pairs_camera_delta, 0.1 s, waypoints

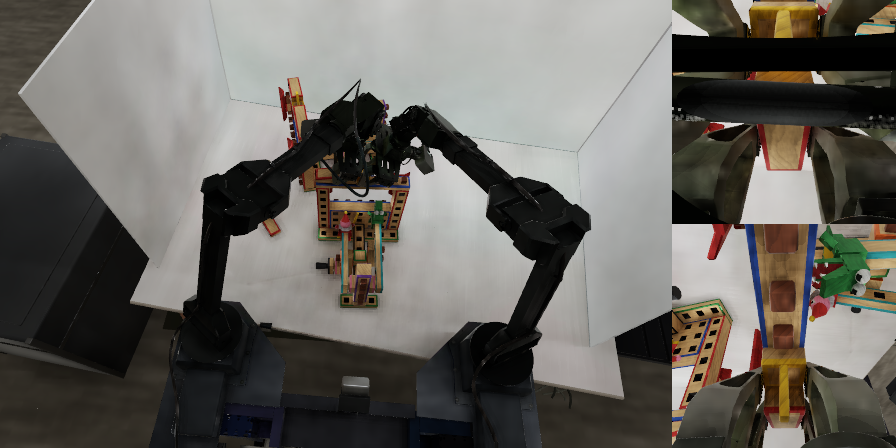R 61 -112 939, -48 43 76, -4 86 -51, 30. L 4 -117 936, -28 48 83, -4 86 -50, 31. Camera 996, 1 -50 -87

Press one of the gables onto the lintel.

R: position x=+4 y=+2 z=+3 rotation rx=-0.8 ry=+0.7 rz=+0.3 grip=-30 | L: position x=+0 y=-10 z=-6 rotation rx=+1.3 ry=+0.1 rz=-0.2 grip=-31
